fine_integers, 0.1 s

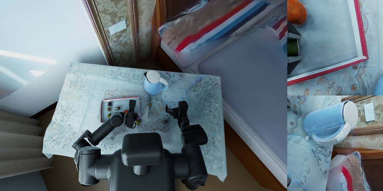R 365 -222 220, 82 13 -55, 15 -99 -1, 107. L 340 73 29, 39 -5 -92, -14 -99 -1, 30. Camera 64 -15 1219, 34 0 -94, -2 -100 -1
36461,-22245,22000,-26915,-1897,-14475,10660,34002,7258,2932,30497,-2174,6213,3050

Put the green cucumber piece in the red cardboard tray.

36461,-22245,22000,-26915,-1897,-14475,10660,34147,7118,2697,30435,-2041,6203,4261
